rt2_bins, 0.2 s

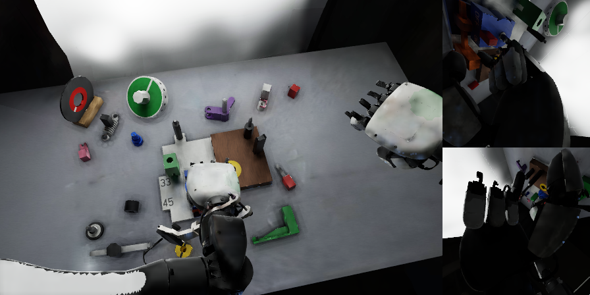R 413 -285 189, 10 29 -95, -79 -55 -26, 43, tips 43 107 69, 45 39 76, 27 74 4, 40 74 -9, 51 73 -27. L 373 -3 41, 3 -51 -86, 100 4 1, 19, tips 36 -96 68, 35 -50 69, 12 -75 5, 24 -77 -10, 38 -77 -26. Camera 224 18 640, 42 -7 -90, -16 -99 0

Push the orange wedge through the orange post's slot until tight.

0 127 130 127 128 128 129 148 128 128 128 128 128 128 128 128 128 128 128 128 128 128 128 128 128 129 128 128 129 184 128 128 128 128 128 128 128 128 128 128 128 128 128 128 128
